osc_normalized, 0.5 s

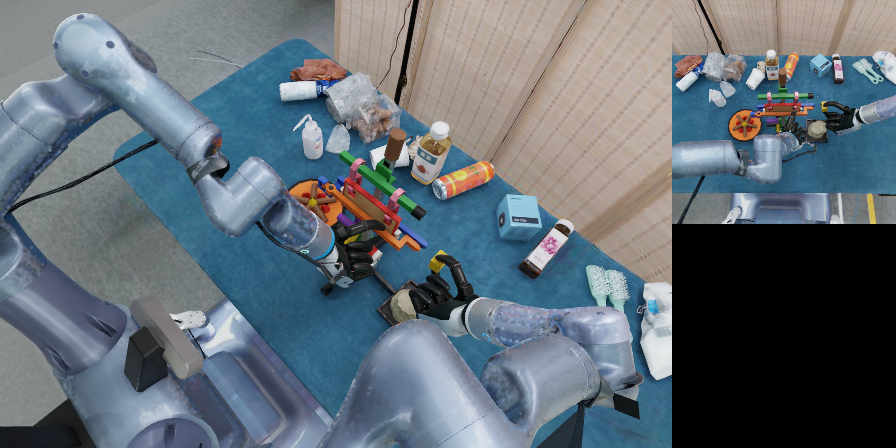R 480 -157 233, 66 74 -11, -14 -3 -99, 21, tips -7 97 113, -21 118 142, -24 79 88, -41 80 80, -57 82 66. L 447 -52 235, 98 -11 -14, -14 1 -99, 31, tips 0 97 120, 19 124 149, 19 78 80, 37 82 73, 54 83 64. Camera 181 -221 850, 32 34 -89, 73 -68 0

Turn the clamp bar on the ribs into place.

[0.000, 0.000, 0.000, 0.000, 0.000, 0.000, 1.00, 0.000, 0.000, 0.000, 0.000, 0.000, 0.000, 0.000, 0.000, 0.000, 0.000, 0.000, 0.000, 0.000, 0.000, 0.000, 0.002, 0.066, 0.000, -0.005, -0.013, -0.049, 0.19, 0.000, 0.000, 0.000, 0.000, 0.000, 0.000, 0.000, 0.000, 0.000, 0.000, 0.000, 0.000, 0.000, 0.000, 0.000]
